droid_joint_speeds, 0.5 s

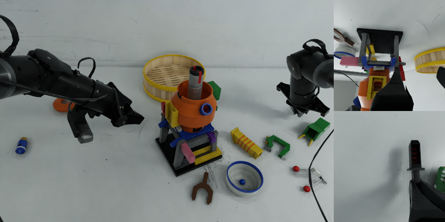R joints -2 140 -121 -25 62 65, 541 -384 42, 24 -37 -90, -82 -57 1, 10. L joints -10 108 -77 -53 44 -97, 433 97 133, 35 -61 -71, 86 51 -1, 63. Camera 14 19 515, 74 -1 -67, 0 -100 1

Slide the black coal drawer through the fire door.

[-0.01, -0.01, 0.00, 0.00, 0.01, -0.01, 1.00, 0.00, 0.00, 0.00, 0.00, 0.00, 0.00, 0.37]
